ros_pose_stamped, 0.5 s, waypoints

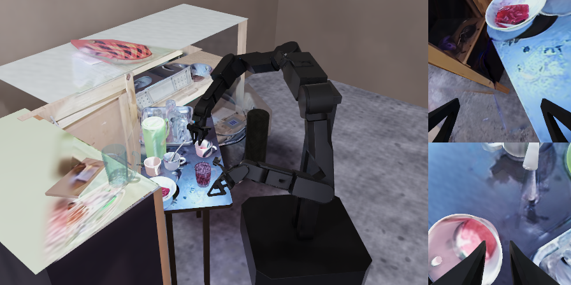R 449 -146 56, 21 36 -91, 79 -61 -6, 28. L 411 270 99, 77 -1 -63, -33 -87 -38, 99. Camera 544 1569 1232, -9 -82 -56, -99 11 0
right_pose: {position: {x: 0.4485, y: -0.1462, z: 0.0561}, orientation: {x: -0.878, y: -0.428, z: -0.179, w: 0.119}}
right_gripper: {position: 0.0284}
left_pose: {position: {x: 0.4110, y: 0.2703, z: 0.0992}, orientation: {x: -0.872, y: 0.237, z: -0.415, w: 0.106}}
left_gripper: {position: 0.0993}

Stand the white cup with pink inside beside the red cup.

right_pose: {position: {x: 0.4523, y: -0.1112, z: 0.1096}, orientation: {x: -0.876, y: -0.432, z: -0.178, w: 0.118}}
right_gripper: {position: 0.0345}
left_pose: {position: {x: 0.4111, y: 0.2702, z: 0.0991}, orientation: {x: -0.872, y: 0.237, z: -0.414, w: 0.106}}
